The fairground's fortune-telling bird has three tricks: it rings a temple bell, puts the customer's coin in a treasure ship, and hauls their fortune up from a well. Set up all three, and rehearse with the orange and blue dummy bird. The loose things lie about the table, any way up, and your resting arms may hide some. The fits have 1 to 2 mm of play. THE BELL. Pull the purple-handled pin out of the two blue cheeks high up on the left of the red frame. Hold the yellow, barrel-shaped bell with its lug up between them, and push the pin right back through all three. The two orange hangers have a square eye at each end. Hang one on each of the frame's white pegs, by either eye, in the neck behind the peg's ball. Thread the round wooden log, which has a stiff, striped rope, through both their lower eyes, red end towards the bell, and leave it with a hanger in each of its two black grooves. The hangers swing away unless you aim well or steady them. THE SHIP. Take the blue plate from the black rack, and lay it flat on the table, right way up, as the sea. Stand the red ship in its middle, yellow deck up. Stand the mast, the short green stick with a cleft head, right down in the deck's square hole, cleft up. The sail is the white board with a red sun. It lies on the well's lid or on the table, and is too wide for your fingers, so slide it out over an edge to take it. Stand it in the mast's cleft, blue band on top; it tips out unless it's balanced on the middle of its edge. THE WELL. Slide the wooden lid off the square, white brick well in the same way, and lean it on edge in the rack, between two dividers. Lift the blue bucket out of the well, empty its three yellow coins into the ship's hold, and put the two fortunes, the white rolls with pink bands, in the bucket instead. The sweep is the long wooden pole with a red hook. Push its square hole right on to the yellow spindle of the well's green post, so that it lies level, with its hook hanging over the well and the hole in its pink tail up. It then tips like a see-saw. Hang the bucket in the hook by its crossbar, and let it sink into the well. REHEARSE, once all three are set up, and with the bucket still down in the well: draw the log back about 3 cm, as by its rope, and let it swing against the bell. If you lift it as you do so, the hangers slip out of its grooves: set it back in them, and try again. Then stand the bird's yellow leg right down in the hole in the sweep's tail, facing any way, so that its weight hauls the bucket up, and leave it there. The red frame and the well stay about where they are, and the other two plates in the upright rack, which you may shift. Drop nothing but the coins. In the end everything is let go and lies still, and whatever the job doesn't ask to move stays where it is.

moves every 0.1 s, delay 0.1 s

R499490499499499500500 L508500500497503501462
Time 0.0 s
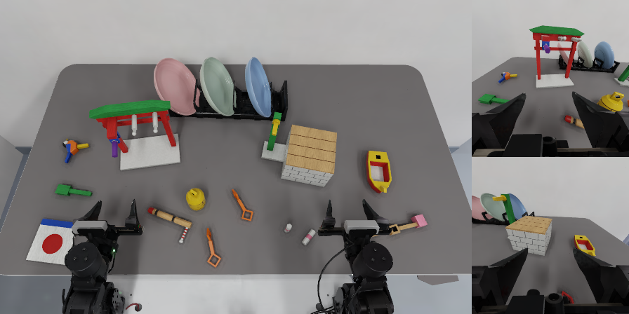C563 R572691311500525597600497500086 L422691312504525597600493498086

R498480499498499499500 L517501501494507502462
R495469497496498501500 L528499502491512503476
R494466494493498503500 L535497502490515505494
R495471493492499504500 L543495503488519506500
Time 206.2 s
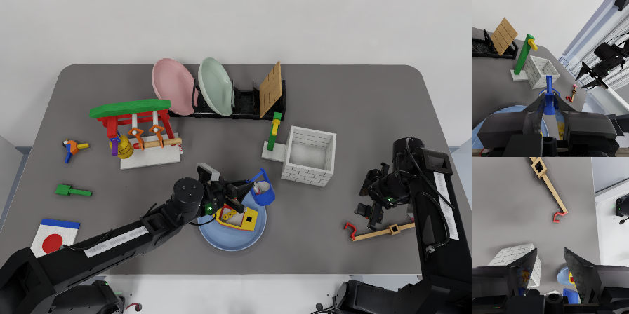C563 R582690309485599507460501408051 L506677320581531550558446439014

R550524481499471478500 L438498493511487513490
R549523484499471478500 L438499491510487514490
R546522489499472479500 L437501491509488515490
R543520492498474480500 L437502492509488515490
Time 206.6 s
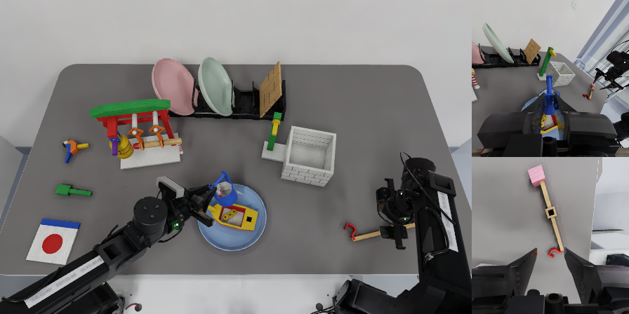C563 R599700301508600504494505400051 L482674316567534566574464443014

R535515495498480484500 L437503493508488515490
R528511498499484487500 L437502493507488515490
R518505501500491491500 L441501493506489514490
R510500502501496494500 L446502492505490514490
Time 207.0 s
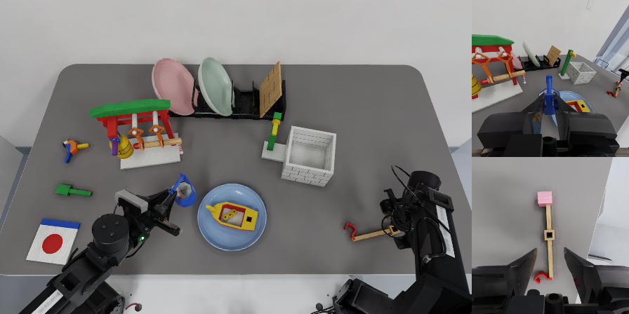C563 R608706298522597505518501402051 L458672313549535580587484454014

R506498502501499496500 L459503492503493511490
R505498501500500497500 L470502492502495509490
R505499501 L486500494501498505490
R505498501 L495499497
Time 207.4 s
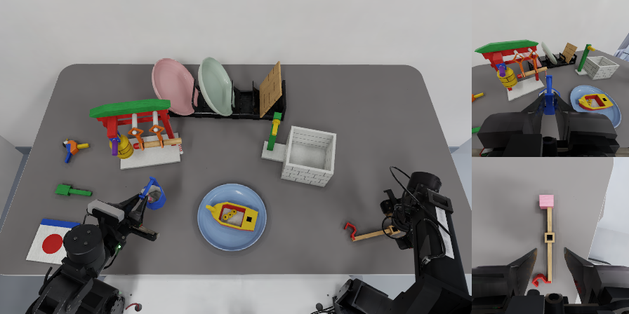C563 R609706298523597506520501402051 L444672310536538585593497463014

R504498502 L499498499
R502499501 L500498499
L499498499
L499497499
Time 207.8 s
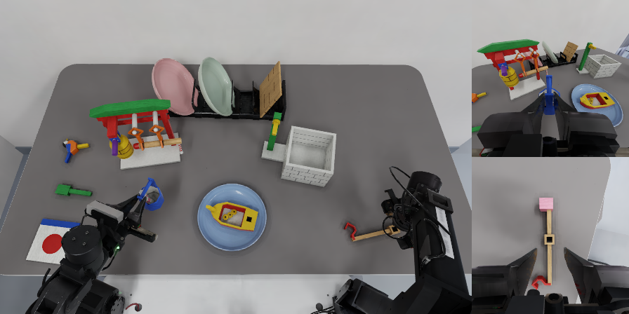C563 R610706298525597506520501402051 L443672309535539585593498463014

hold
hold
hold
hold
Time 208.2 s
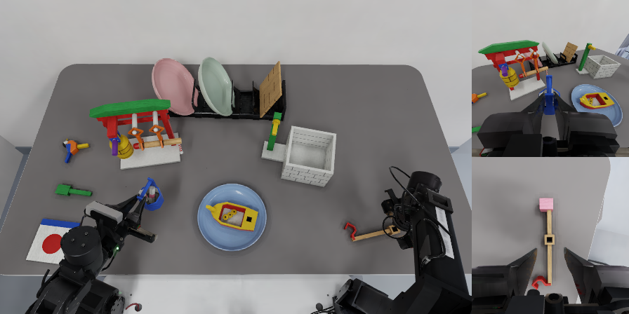C563 R610706299525597506520501402051 L443672309535538585593498462014

hold
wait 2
R502506501
R504511502
R506518501
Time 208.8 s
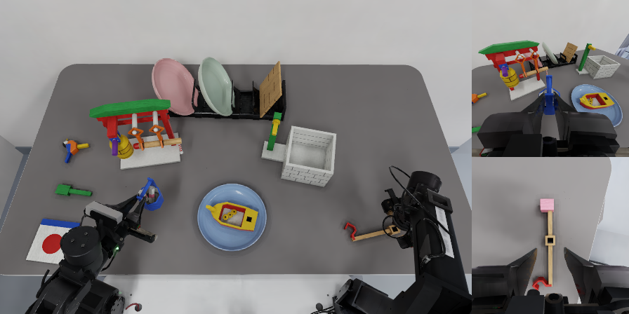C563 R611707299526596507520501402051 L443672309535538586593498462014

R506519501
R505516502
R503513502
R502511501
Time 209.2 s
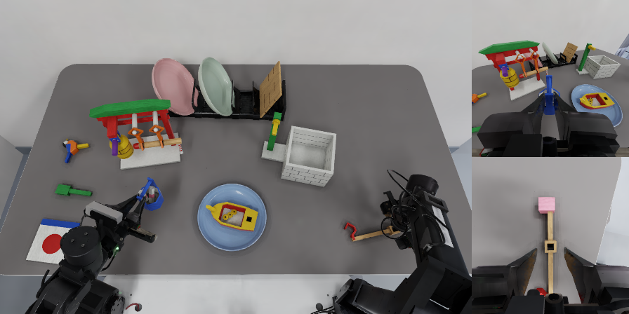C563 R613713300526596506520501402051 L443672309535538586593498462014

R502510500
R502509500
R500508500
R500508500
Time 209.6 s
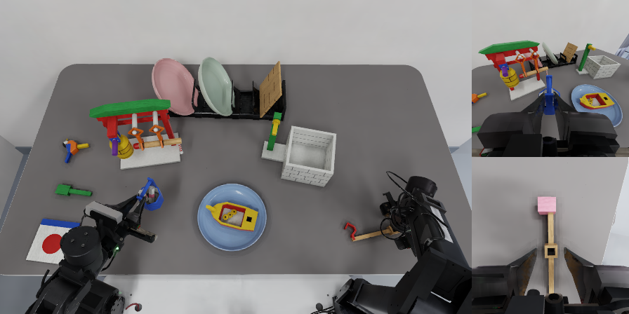C563 R614716300526596506520501402051 L443672309535538586593498463014

R500509499
R500507499
R499504500
R498503500
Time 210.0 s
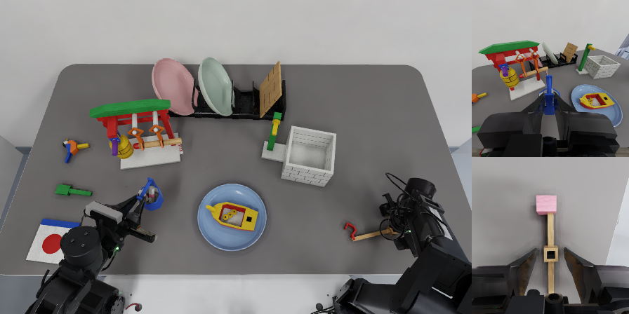C563 R615718300527596506520501402051 L443672309535538586593498463014

R498502499501499502460
R498502499501499502460
R498502500501500501464
R498502500500500501477
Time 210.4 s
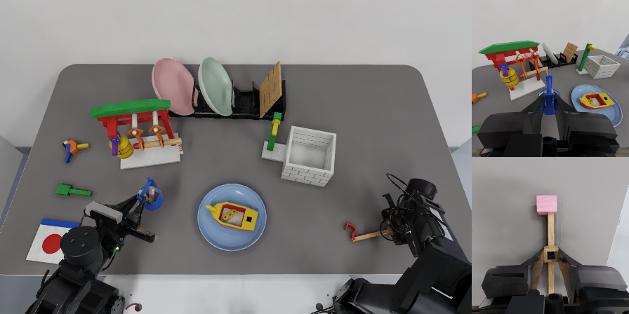C563 R615719300526596507520501402024 L443672309535538586593498463014

R498502500500500501477
R498501500500500501477
R498501500
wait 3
R499494500
R499488500
R499477500500499500490
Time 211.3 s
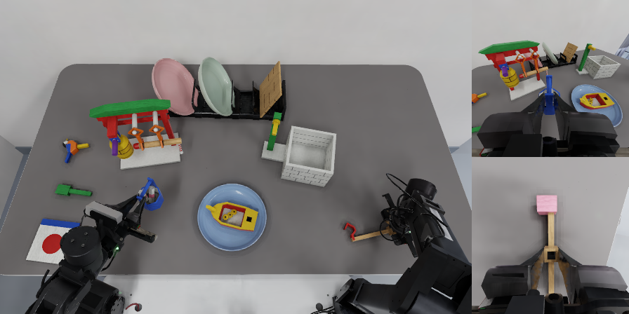C563 R614718300525597507521502402024 L443672309535538586593498463014

R501469500500499497490
R497467502500494494490
R494469502498489491490
R490474505498483487490
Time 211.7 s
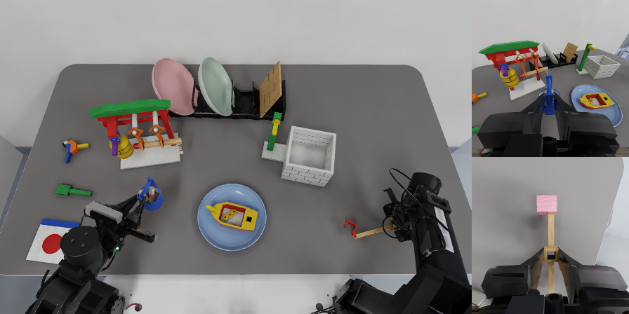C563 R611708301526596510526503404024 L443672309535538586593498463014

R487477508499479484490
R484480509500476481490
R484481511501475480490
R483480513502474479490
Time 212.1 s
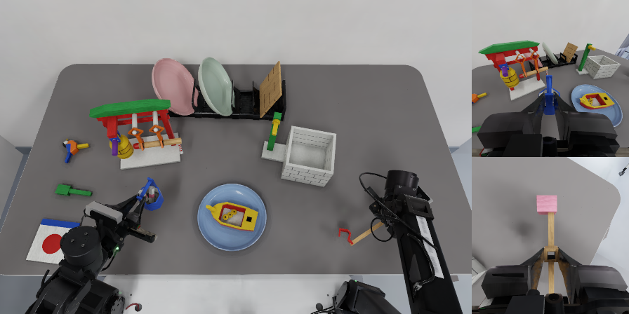C563 R603701304538590521554497416024 L443672309535538586593498463014

R482479515503474479490
R481478517503475479490
R481477518504476480490
R479476519505476480490
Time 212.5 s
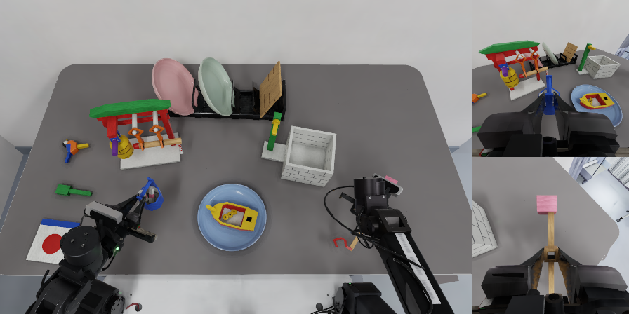C563 R592696309546580539579484440024 L443672309535538586593498463014

R478476520506475479490
R476476521506476479490
R474474522507476479490
R472474523508477478490
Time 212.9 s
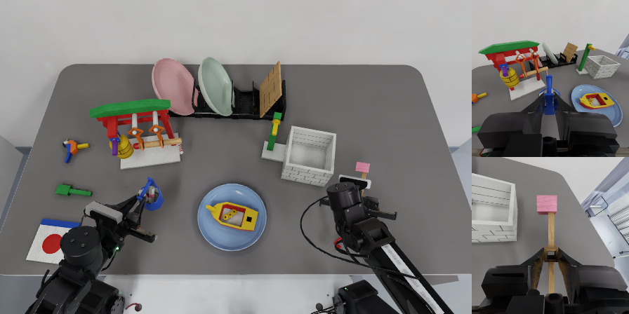C563 R581690315545567559589467470024 L443672309535538586593498463014

R472474523508478478490
R471474522508479477490
R469474521508479477490
R468475521508480476490
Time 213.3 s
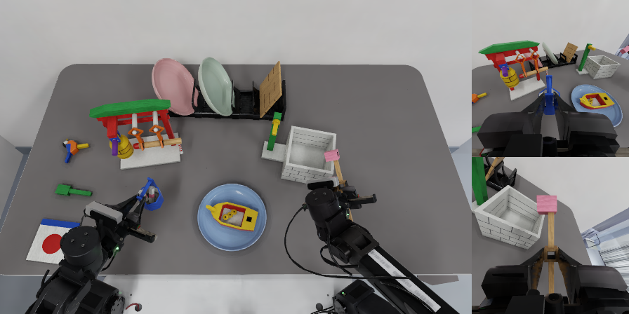C563 R568685322538550577583444496024 L443672309535538586593498463014

R467474521509481476490
R466474521510482476490
R465474521510482476490
R463475521510482476490
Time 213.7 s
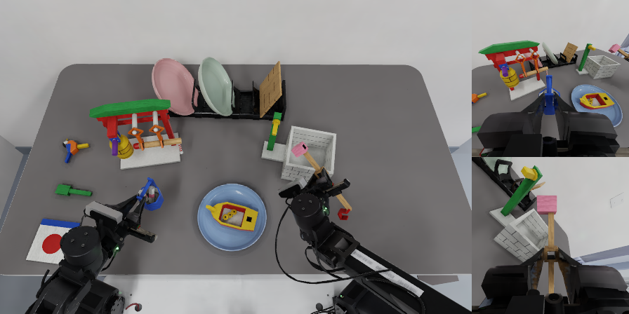C563 R554680328527534590561421511024 L443672309535538586593498463014

R461475521511482476490
R457476520512482476490
R454477520513483476490
R458480520513485479490
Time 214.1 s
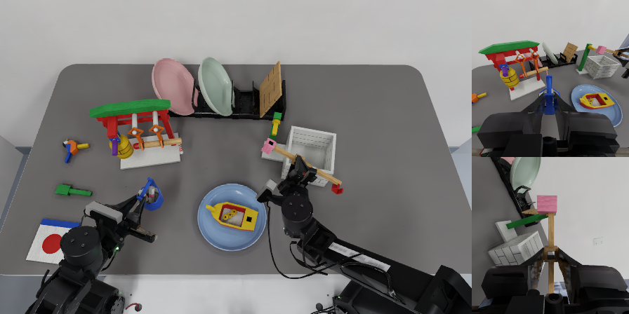C563 R538676335511517598528405514024 L443672309535538586593498463014

R463480520513486482490
R475481519511490488490
R485484519509494492490
R495487516506498497490
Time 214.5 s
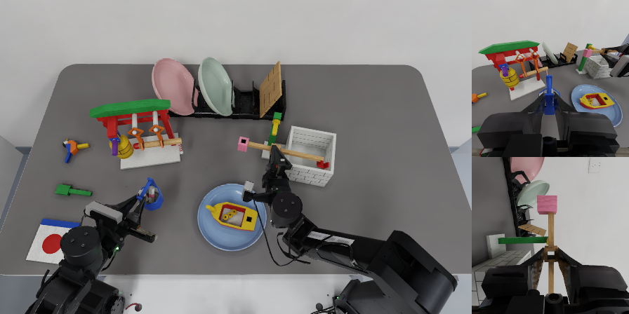C563 R525674342496506600504400506024 L443672309535538586593498463014

R501490513504500500490
R503490508503501502490
R502492504502501502490
R501492502502500502490
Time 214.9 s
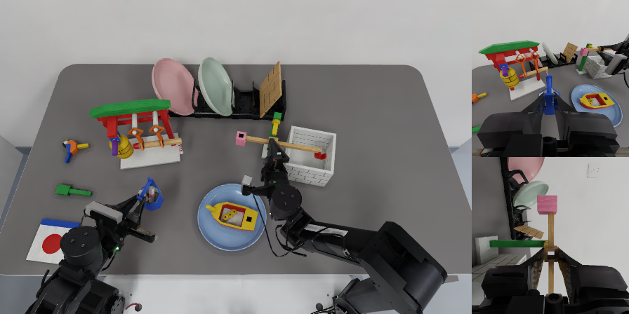C563 R524673346495504600501400504024 L443672309535538586593498463014

R502493502
R502493502502501502490
R502493501502501502490
R502493501502501502490
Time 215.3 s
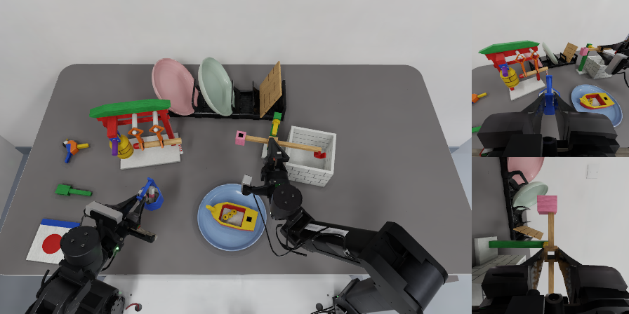C563 R524673346494503600501400503024 L443672309535538586593498463014

R502495501
R501497501
hold
hold
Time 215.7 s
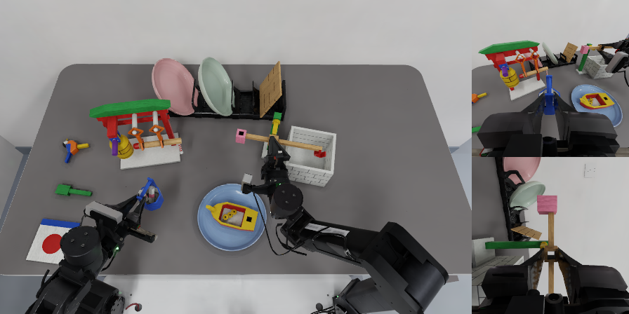C563 R524671346495502600503400502024 L443672309535538586593498463014

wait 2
R501504501501500501490
R501508502501500502490
R501506501
R500505502501500502490
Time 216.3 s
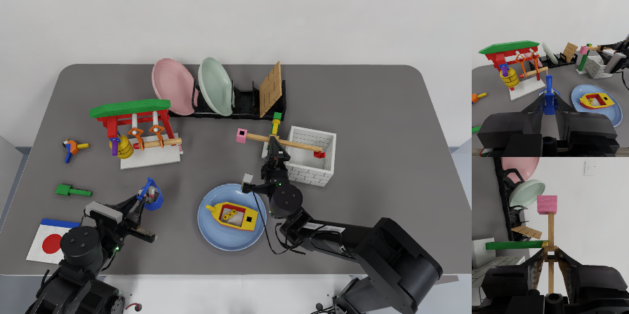C563 R524673347496501600504400501024 L443672309535538586593498463014

R501506502
R501508503501500502490
R500506502
R500504503501499502490
